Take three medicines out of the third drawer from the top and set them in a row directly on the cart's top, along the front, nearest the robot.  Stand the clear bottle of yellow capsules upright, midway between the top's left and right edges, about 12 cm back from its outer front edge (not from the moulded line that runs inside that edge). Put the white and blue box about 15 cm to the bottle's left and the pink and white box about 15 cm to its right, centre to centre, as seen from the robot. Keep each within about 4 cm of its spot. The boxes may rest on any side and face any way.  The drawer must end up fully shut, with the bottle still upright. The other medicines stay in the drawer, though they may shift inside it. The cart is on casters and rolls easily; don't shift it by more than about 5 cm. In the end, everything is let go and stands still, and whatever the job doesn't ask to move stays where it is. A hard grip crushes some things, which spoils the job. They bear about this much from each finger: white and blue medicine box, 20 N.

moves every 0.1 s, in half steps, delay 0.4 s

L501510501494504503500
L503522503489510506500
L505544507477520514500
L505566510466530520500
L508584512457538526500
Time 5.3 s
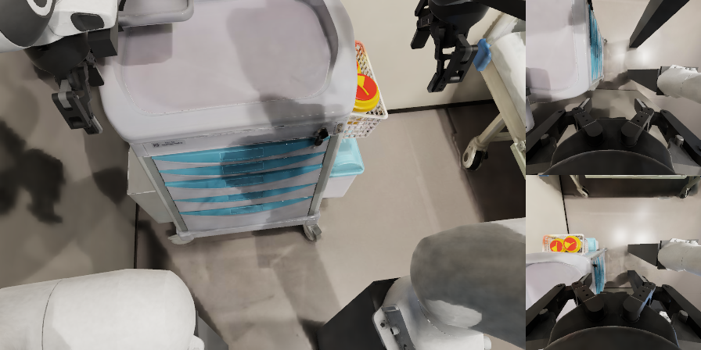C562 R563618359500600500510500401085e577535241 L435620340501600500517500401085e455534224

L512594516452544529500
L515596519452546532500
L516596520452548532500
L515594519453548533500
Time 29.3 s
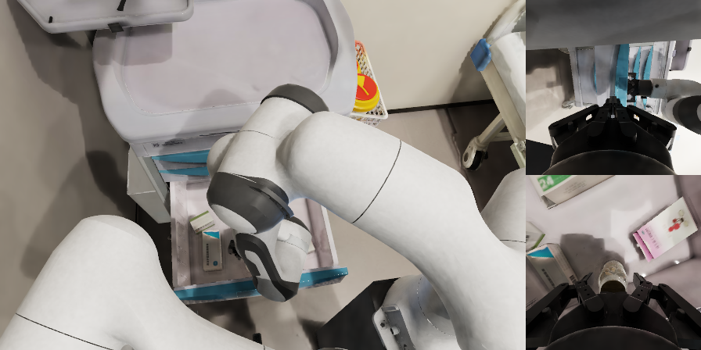C562 R492778325500600501596500471078e502614316 L495768273487519597498402519001e519639231

R503498500499498499460
R504498498499498499460
R504498498499498499460
R504498498
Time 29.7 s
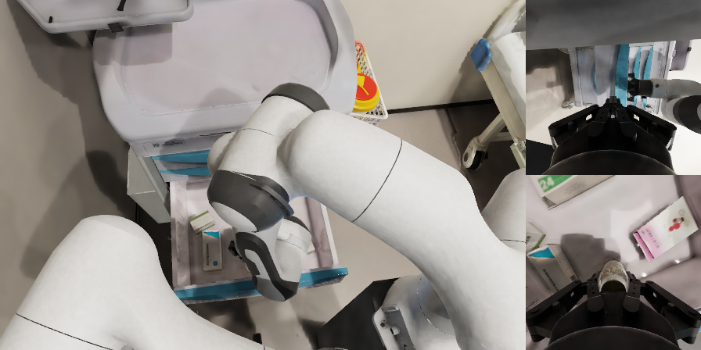C562 R491778325500600501595501470049e502614317 L495768273487519597498402519001e519639231

R504498498
R504498498
R504498498
R504480498
R504460498
R504422498499500499490
R506386500499502499490
R507354501499512499490
R510334504499522499490
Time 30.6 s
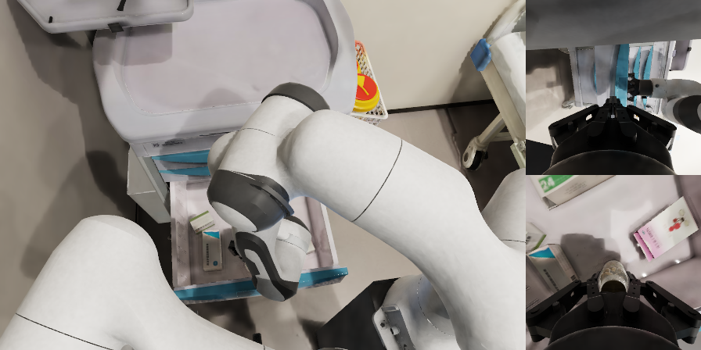C562 R491778325500600501595501470049e502613317 L495768273487519597498402519001e519639231

R513312506497540497490
R516298509497554497490
R515286511497564497490
R515280511497568497490
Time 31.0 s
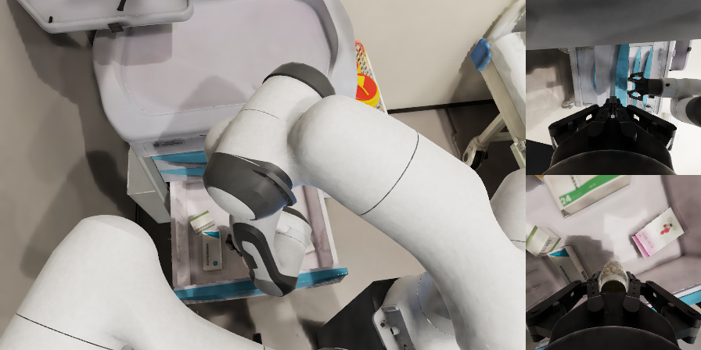C562 R490766327499600501595502468049e503602317 L495768273487519597498402519001e519639231

R515278508497570497490
R515280508499570499490
R513284506499570499490
R512286508500570500490
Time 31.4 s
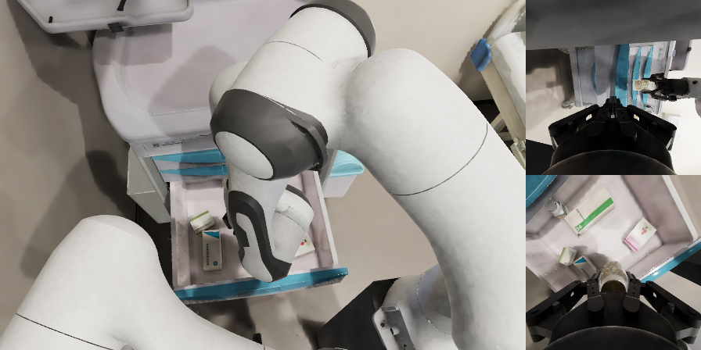C562 R489736331499600501582501442049e512572316 L495768273487519597498402519001e519639231

R509292517500570500490
R507296528501570501490
R500316557501566501490
R492338582503560503490
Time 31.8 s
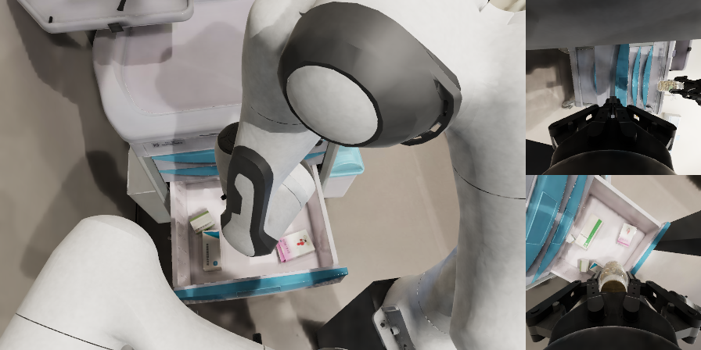C562 R489710334501600500561499421049e527549308 L495768273487519597498402519001e519639231

R487384621504546501490
R481424654504534498490
R477472679504520496490
R473506692503512494490
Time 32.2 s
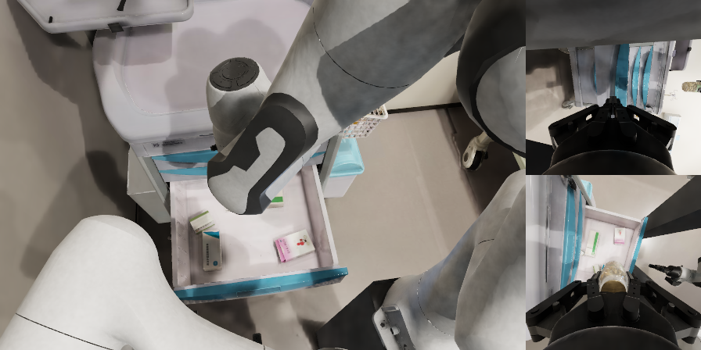C562 R489681340500600498532498405049e547533295 L495768273487519597498402519001e519639231

R468532698503506494490
R462546698501502493490
R458550697
R455546697
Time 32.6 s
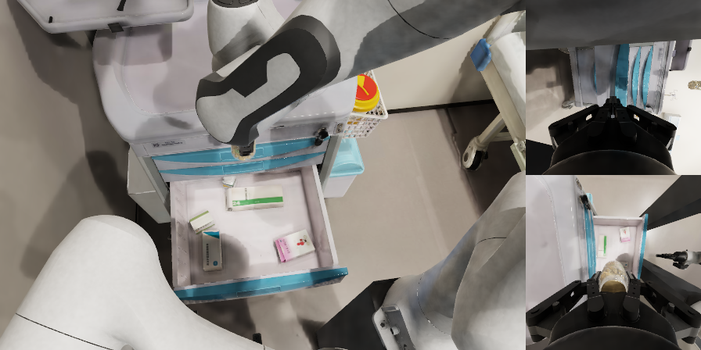C562 R488665359497600499515500401049e553531294 L495768273487519597498402519001e519639231

R456538682
R458532665
R463542626
R467554595
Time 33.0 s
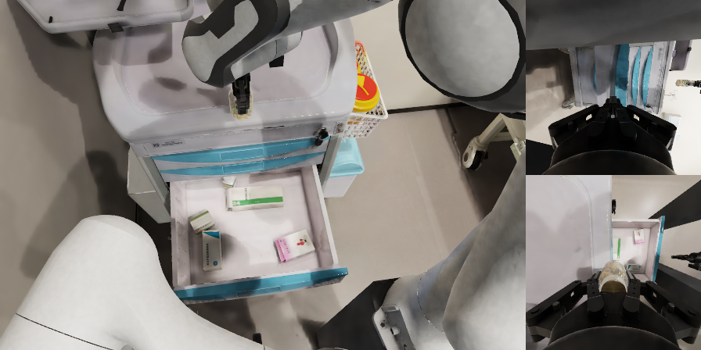C562 R486668386499600500514500401049e543538307 L495768273487519597498402519001e519639231

R473564559
R476568535
R480558522
R482546519
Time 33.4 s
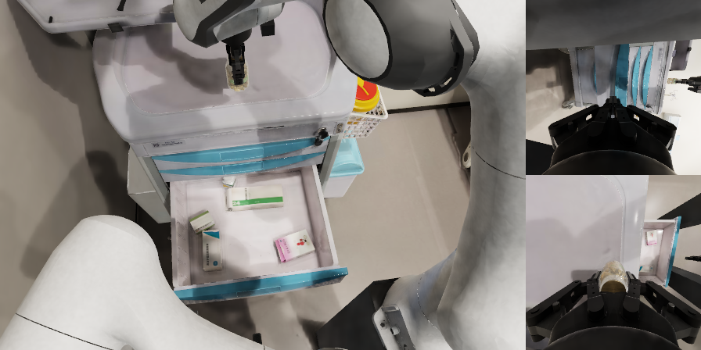C562 R483671407501600500514500401049e535549319 L495768273487519597498402519001e519639231

R484530521
R484518521
R485510522
R485510519
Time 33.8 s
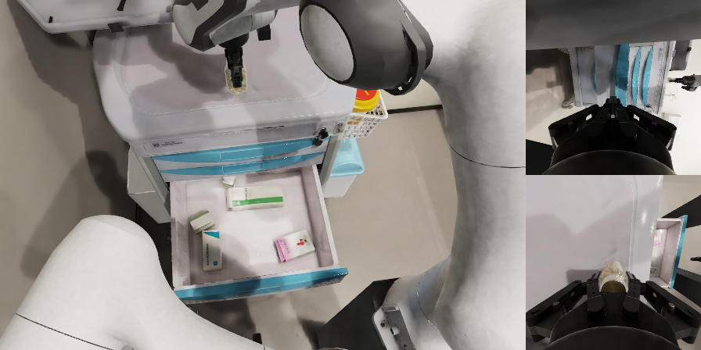C562 R482680411502600498514498401049e532555324 L495768273487519597498402519001e519639231

R487510518
R487512518
R487512518
R487512518
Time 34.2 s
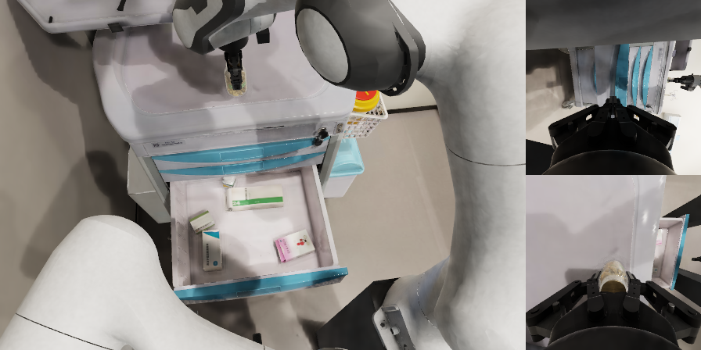C562 R482681411502600498514498401049e531556325 L495768273487519597498402519001e519639231

R487512518
R487512518
R488510516
R492508512
R496508507
R499508504
R499508501
R499508501
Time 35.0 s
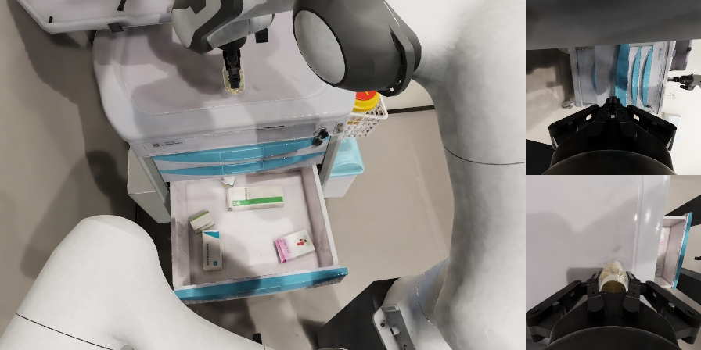C562 R480682413501600500514499401049e531557325 L495768273487519597498402519001e519639231

R499508501
R499508501
R500508500
R500508500
R500508500
R500508500
R500508500
R500508500500500500526
R500508500500500500526
R500508500500500500526
R500506500500500500520
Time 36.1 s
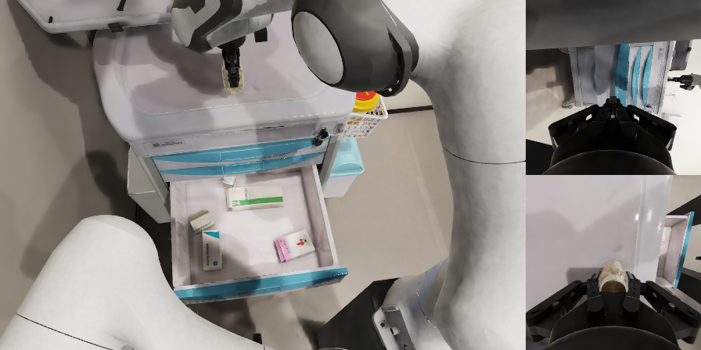C562 R480682413501600500514500401049e531558326 L495768273487519597498402519001e519639231

R500500500500500500508
R499492501
R499490501
R500490500
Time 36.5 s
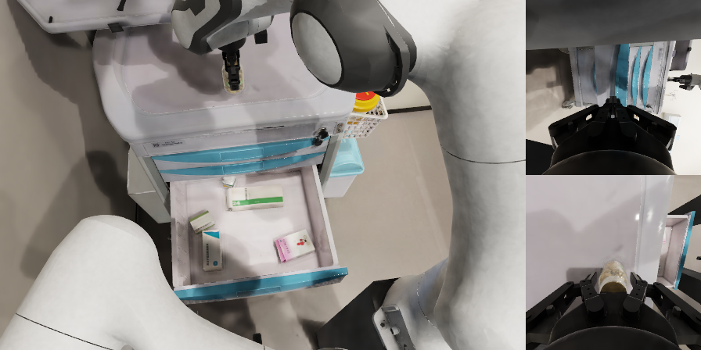C562 R480684413501600500514500401074e530558326 L495768273487519597498402519001e519639231

R501490499
R501492499
R501492499
R501492499
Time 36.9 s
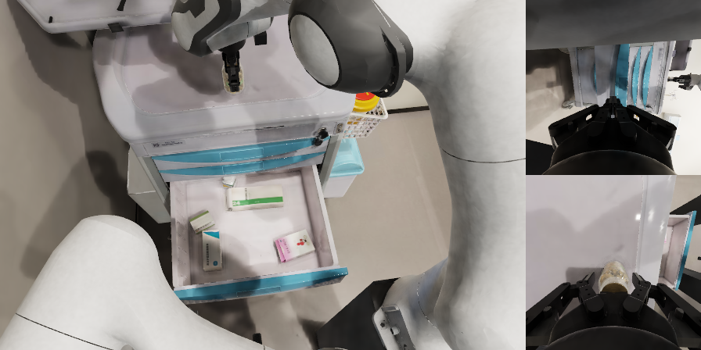C562 R480684414501600500514500401074e530559326 L495768273486519597498402519001e519639231

R501472496
R503454494
R502416491
R506384484
R519366461
R531364439
R557396390498498496500
R582434345500496494500
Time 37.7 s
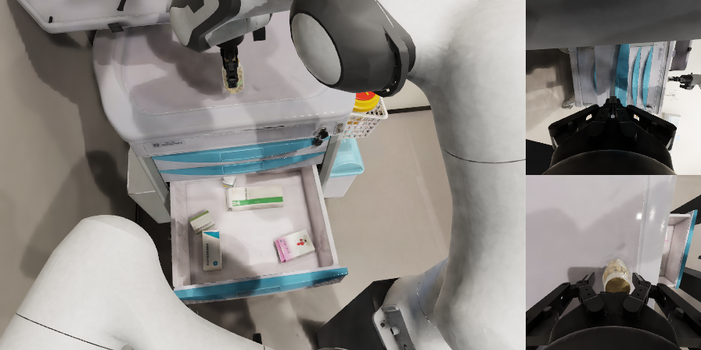C562 R478680415499600501514501401074e531557325 L495768273486519597498402519001e519639231

R602464306500494492500
R611476284502494491500
R614484277504494493500
R614488277504494493500
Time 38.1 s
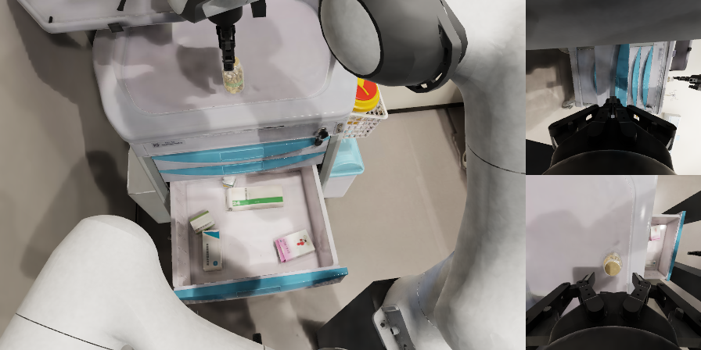C562 R479663410496600500514500401074e537548319 L495768273486519597498402519001e519639231

R614516287504494496500
R610544300506494497500
R601592330504492498500
R593628357504492498500
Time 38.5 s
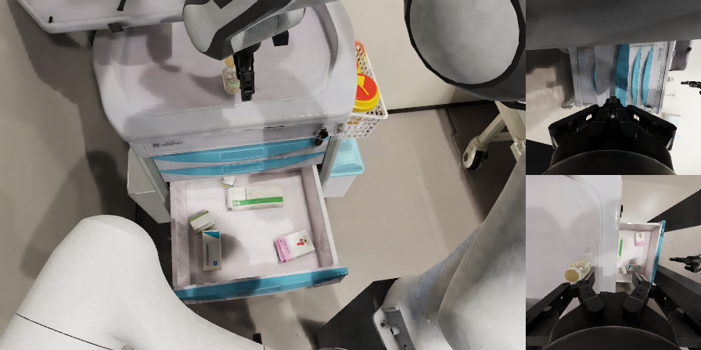C562 R489662385499600498519498402074e547536305 L495768273486519597498402519001e519639231

R579658393504492496500
R566678419501490496500
R552694440498490496511
R549706452497490494511
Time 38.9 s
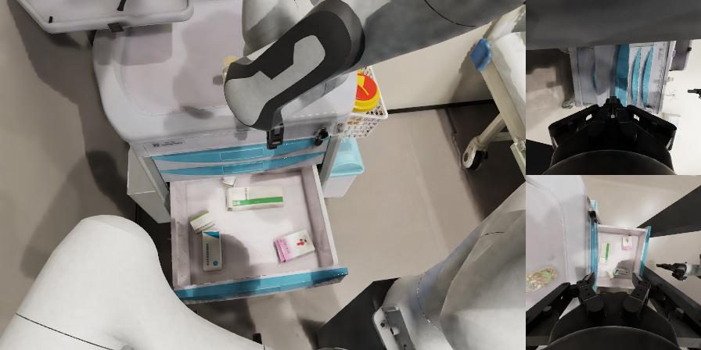C562 R502669360498600499522499402074e557530295 L495768273486519597498402519001e519639231

R546712458497490494510
R545712460496490496500
R539712463497492497500
R537710466499492499500
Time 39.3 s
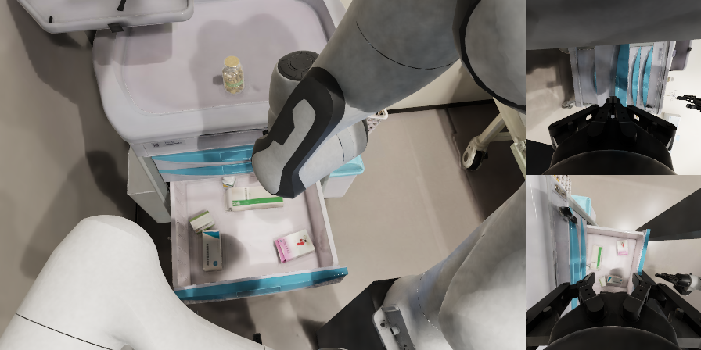C562 R511692349498600501526502403080e548536303 L495768273486519597498402519001e519639231

R530700470499492499500
R523690472497490500500
R512676478497490503500
R504662487499492504500
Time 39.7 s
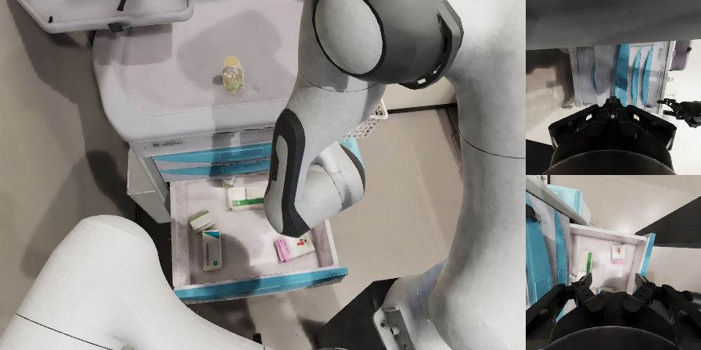C562 R519722344500600501530501405085e533557326 L495768273486519597498402519001e519639231

R497648494499494504500
R494640500500494503500
R492612503500494503500
R490588505502494504500
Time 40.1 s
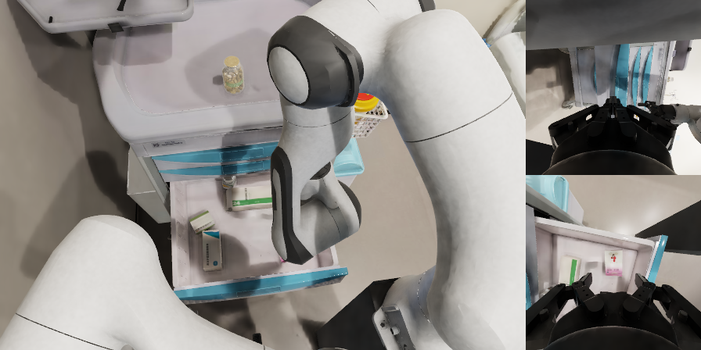C562 R524749339502600500532499405085e525586339 L495768273486519597498402519001e519639231

R492552506502492504500
R495524506502492504500
R495506506500492503500
R496496504500492503500
